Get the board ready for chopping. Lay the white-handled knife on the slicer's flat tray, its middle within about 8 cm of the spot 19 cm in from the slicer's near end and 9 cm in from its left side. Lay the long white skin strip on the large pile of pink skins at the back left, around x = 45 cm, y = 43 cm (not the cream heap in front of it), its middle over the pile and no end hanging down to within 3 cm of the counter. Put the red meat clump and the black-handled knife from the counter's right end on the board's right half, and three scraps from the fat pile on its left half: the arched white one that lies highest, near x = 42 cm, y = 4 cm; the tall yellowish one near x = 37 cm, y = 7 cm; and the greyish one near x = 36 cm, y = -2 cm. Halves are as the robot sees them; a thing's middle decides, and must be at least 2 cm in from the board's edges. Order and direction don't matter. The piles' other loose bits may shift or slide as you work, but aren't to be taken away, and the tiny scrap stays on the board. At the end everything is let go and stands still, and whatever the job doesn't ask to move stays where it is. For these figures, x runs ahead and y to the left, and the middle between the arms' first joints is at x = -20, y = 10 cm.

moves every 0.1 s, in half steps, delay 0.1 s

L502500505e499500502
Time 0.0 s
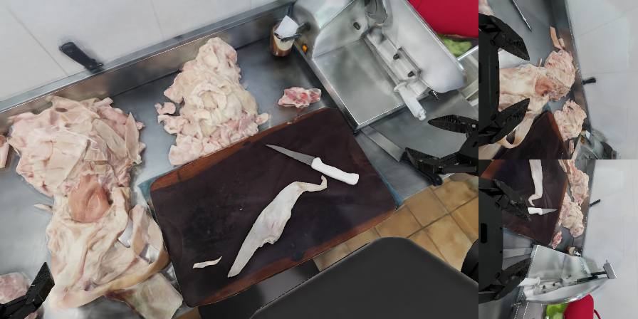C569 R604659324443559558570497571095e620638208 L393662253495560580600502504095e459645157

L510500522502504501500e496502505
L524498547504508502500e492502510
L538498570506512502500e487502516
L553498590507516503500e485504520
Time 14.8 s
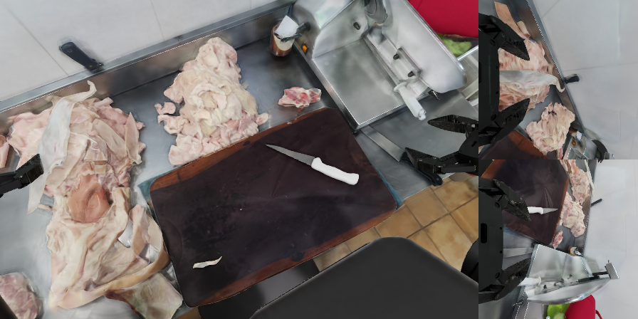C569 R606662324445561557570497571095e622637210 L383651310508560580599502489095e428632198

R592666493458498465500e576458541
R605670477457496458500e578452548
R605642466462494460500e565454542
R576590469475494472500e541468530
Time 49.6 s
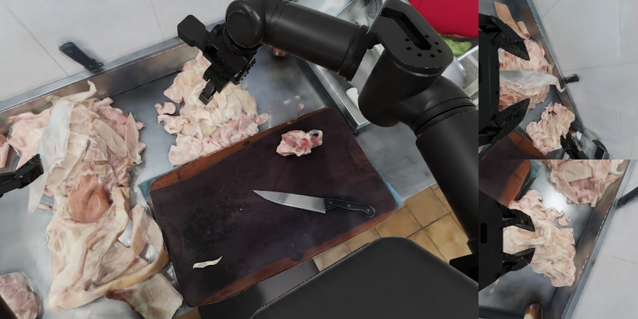C569 R484676362477594524561495579047e559588308 L383651310508560580599502489095e428632198

R499498502500500500460
R499500497498500499462
R500504496498500499481
R500504496500500500484
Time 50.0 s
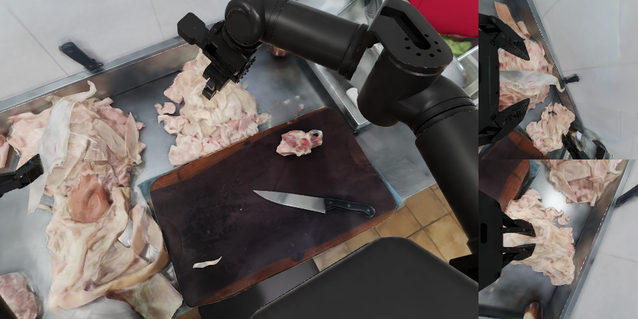C569 R484675363477594525562494579017e558588308 L383651310508560580599502489095e428632198

R500502496500500500484
R500492494497500501484
R503480493
R507454483
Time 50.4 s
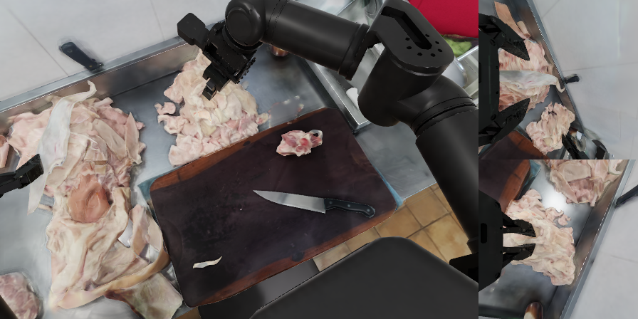C569 R484675362477594524562495579016e559588308 L383651310508560580599502489095e428632198

R507434479
R512430481
R516436478
R509462489
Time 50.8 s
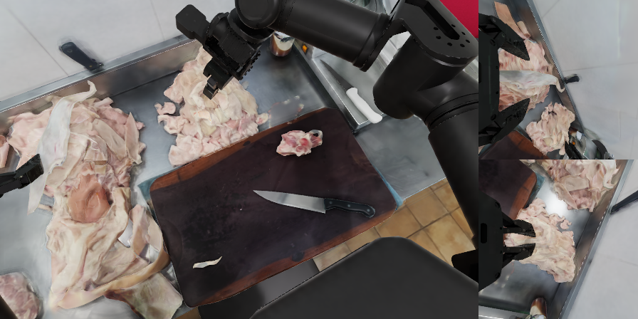C569 R486664356477594523561495579016e565586310 L383651310508560580599502489095e428632198

R503482503
R501494507
R502494505
R501494507
R500494506
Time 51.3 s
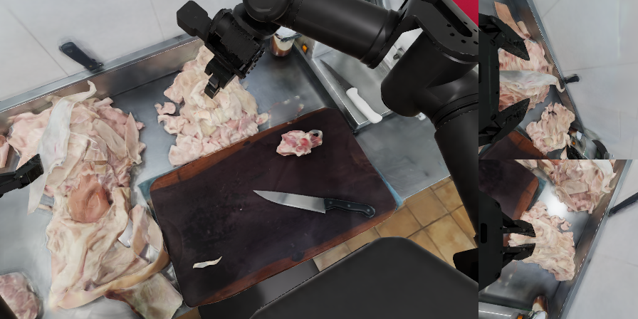C569 R487662355477594524561495579016e568585311 L383651310508560580599502489095e428632198

R500494504
R499496502
hold
R493498497e500498500
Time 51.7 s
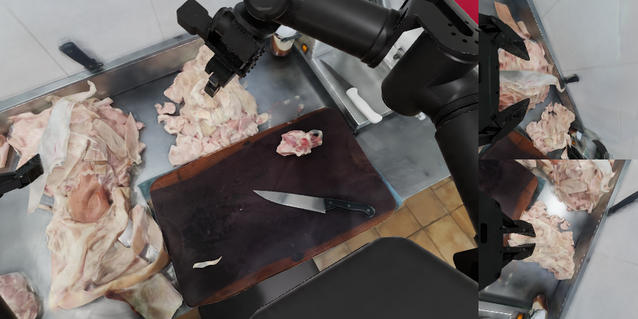C569 R487661355477594524562495579016e568585311 L383651310508560580599502489095e428632198

R475500487503496503490e498498499
R453504472506494507490e498496499
R437510449505490509490e496496498
R431516432504488510490e496494500
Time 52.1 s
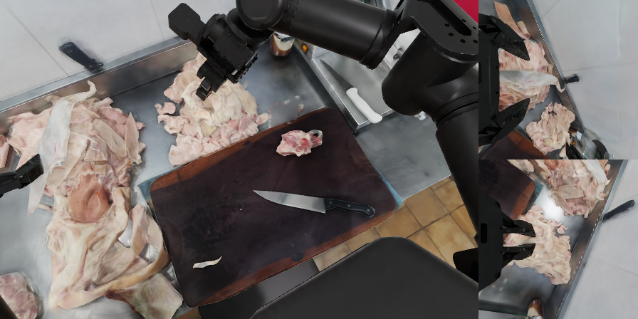C569 R480661352472592526560496580016e567584311 L383651310508560580599502489095e428632198

R430526410502488512490e494492500
R441540393499488508490e494490500
R459552385496490505490e494490500
R480560379494494504490e496490500
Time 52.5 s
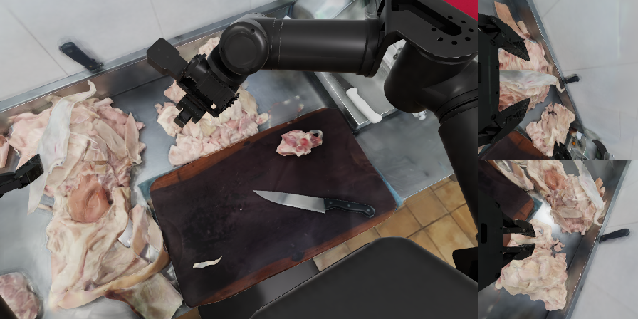C569 R466667333462590524555501583016e566583311 L383651310508560580599502489095e428632198

R503568380490498502490e500488500
R526572387488500497490e500488500
R541568402489502495490e498490499
R548562416490506493490e500490500
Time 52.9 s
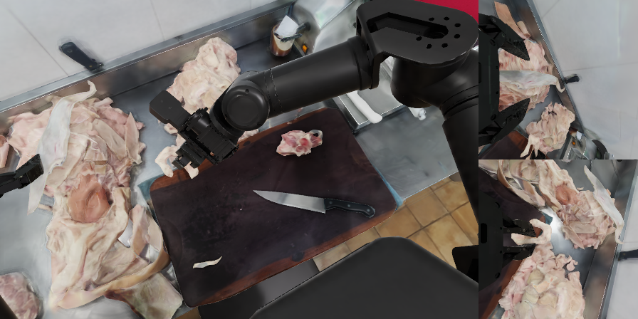C569 R466679311460590517556509583016e566581311 L383651310508560580599502489095e428632198

R551554435490506492490e498492499
R545540454494504493490e498494499
R529522473497504497490e500494500
R514510487e500498500
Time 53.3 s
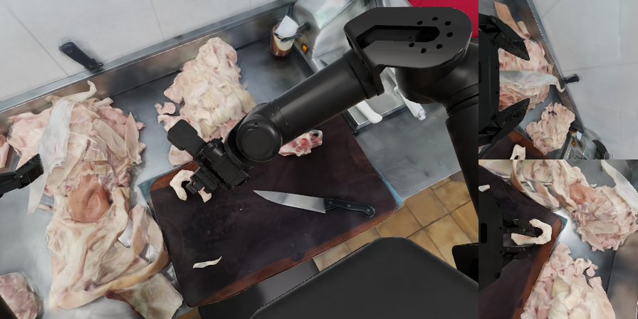C569 R475688299464592514560512579016e566579311 L383651310508560580599502489095e428632198

R505504498
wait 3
R501504498
R501508498
R501510498
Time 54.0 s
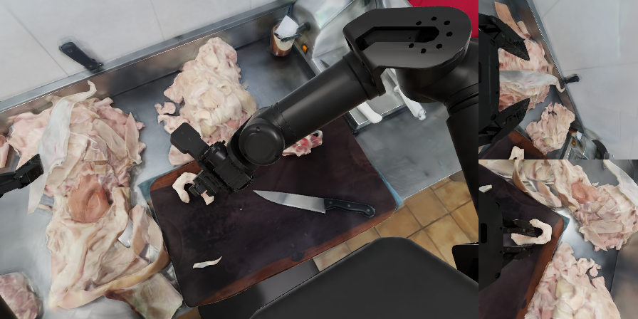C569 R476689298465593514560511579016e566579311 L383651310508560580599502489095e428632198

R503512499
R501510498
R501510498499500497490
R501510498
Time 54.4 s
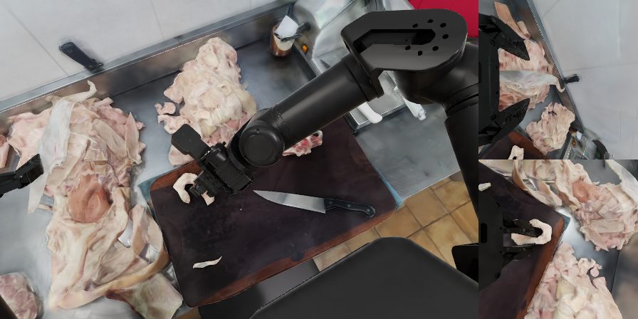C569 R476691298465593514560511579016e566580311 L383651310508560580599502489095e428632198

R501512498e504522500
R502512496e508524501
R500500500500500500490
R500500500
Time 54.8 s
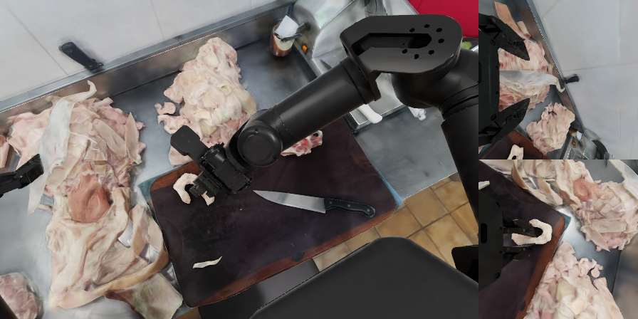C569 R476692298466593514560510579016e566582311 L383651310508560580599502489095e428632198

hold
hold
R500502500500500500540
R500500500500500500540
R500488500500502500536
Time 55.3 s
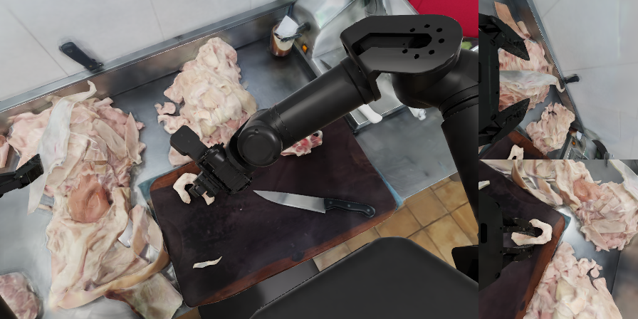C569 R476692298466593514560510580029e566582311 L383651310508560580599502489095e428632198

R499476502500502500518
R493448510499500502506
R492428518
R487420527
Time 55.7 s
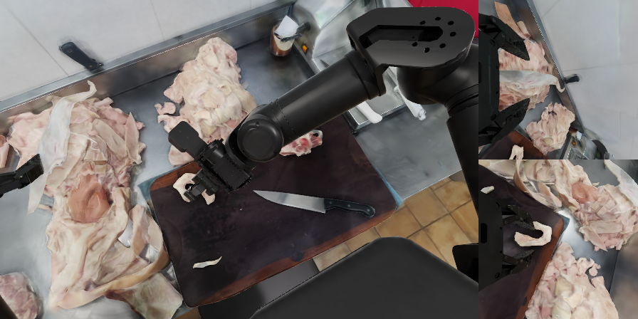C569 R476686299466593513560511579056e567579311 L383651310508560580599502489095e428632198

R486426529
R489454521
R494480515
R501496503
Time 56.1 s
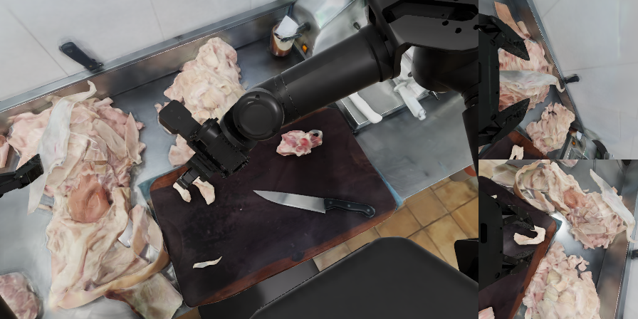C569 R474675302465593514560511579056e568572311 L383651310508560580599502489095e428632198

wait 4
R498502525505506498500e492500499
R496508587518524493500e476506494
R502510650534544486500e460510492
R515506669541554485500e451516488
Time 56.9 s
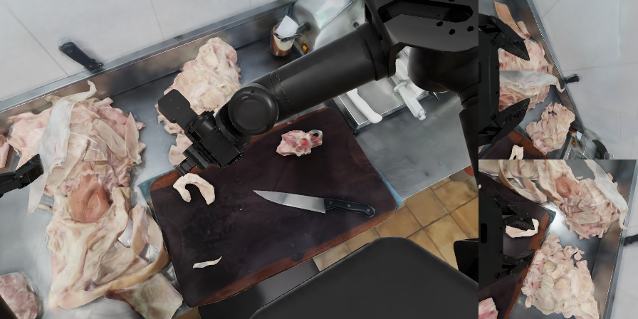C569 R474675316472592527570500571056e566572311 L383651310508560580599502489095e428632198

R527498642537550485500e455516488
R524496588522534490500e469512491
R506500531508512497500e484506496
R500504504
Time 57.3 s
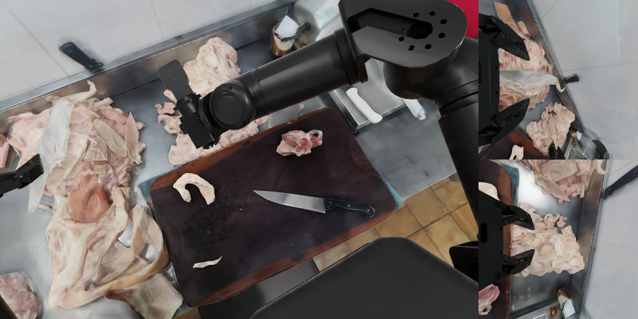C569 R478673341491585552587481546056e559574309 L383651310508560580599502489095e428632198

R499506497
R499504497
R499504497
R499504497
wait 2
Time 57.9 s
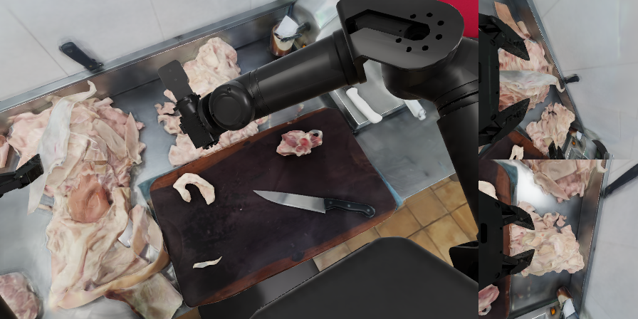C569 R478674341491585552587481546056e559575309 L383651310508560580599502489095e428632198

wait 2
R499502502
R498506504
R500508504
R501508503
R498506504e504522502
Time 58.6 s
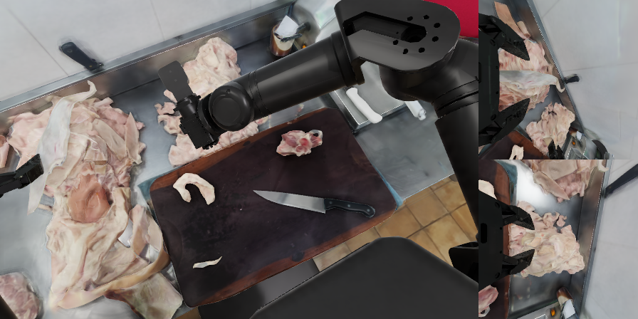C569 R478675342491585552587481546056e558576309 L383651310508560580599502489095e428632198

R498506504e504526502
R501510503
R500508504
R500506506
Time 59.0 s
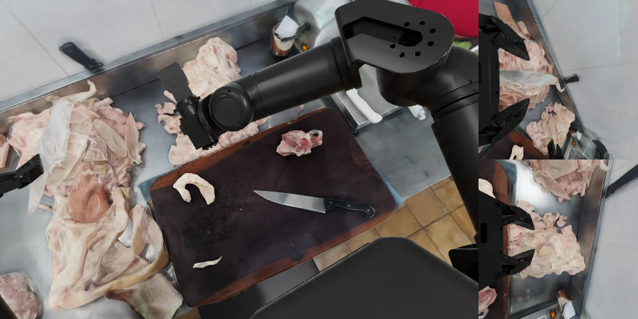C569 R477677342491585552587481546056e559579309 L383651310508560580599502489095e428632198

R499504502
R499506502e502518501
R498506504e502522501
R502508505
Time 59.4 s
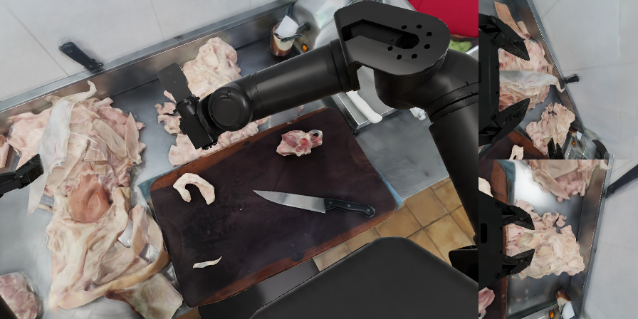C569 R477677343491584553586481546056e559580309 L383651310508560580599502489095e428632198

R502506505
R501506507
R500506506
R500508504
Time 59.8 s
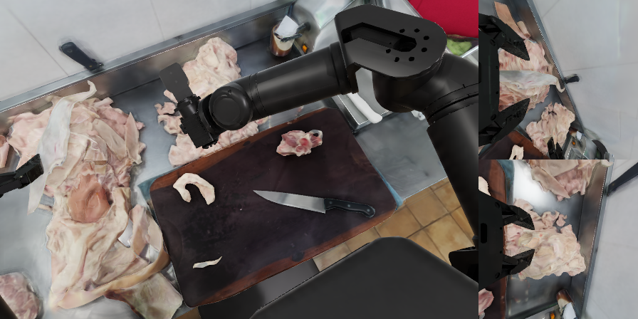C569 R477679344491585552587481546056e559582309 L383651310508560580599502489095e428632198

R498508504e503520499
R500508504e503522499
R501508503
R501508503
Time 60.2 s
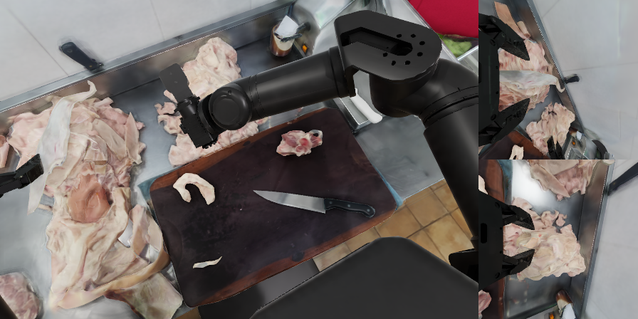C569 R477680344491584553587481546056e559585309 L383651310508560580599502489095e428632198

R500506504
R499504502
hold
hold
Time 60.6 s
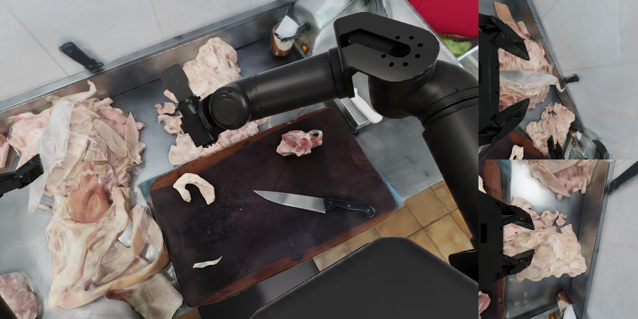C569 R477681345491585552587481546056e559585309 L383651310508560580599502489095e428632198

hold
hold
R502500501500502500460
R502500501500502500460
R496500498500500500460
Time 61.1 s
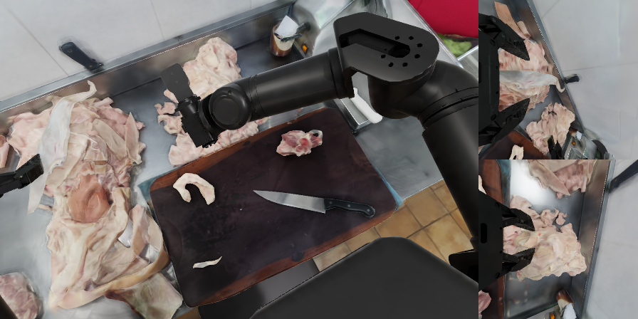C569 R477681345492584553587480545044e559585309 L383651310508560580599502489095e428632198

R495500496499498502461
R495500496499498502461
R495500496497498501461
R496490494e508508501
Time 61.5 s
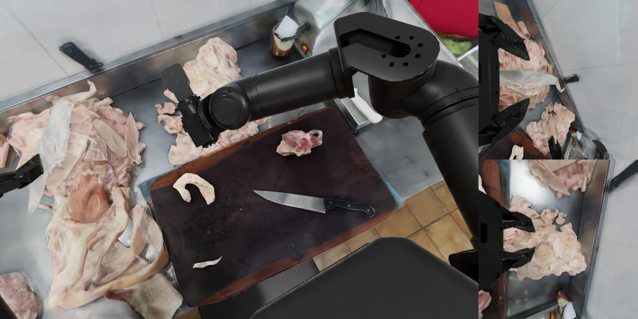C569 R477681345492584553587480545040e559585309 L383651310508560580599502489095e428632198

R497480492e512506503
R501460483
R504444476
R507428464
